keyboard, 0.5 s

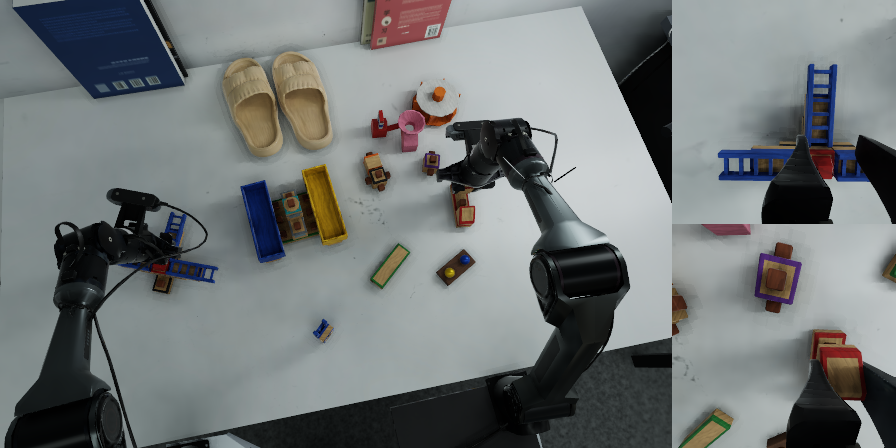R 265 879 350, 0 100 1, 100 0 8, 31. L -332 843 218, 6 96 26, 98 0 -19, 47. Camera 930, 0 96 29, 100 0 0

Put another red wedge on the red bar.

R> f5 x13
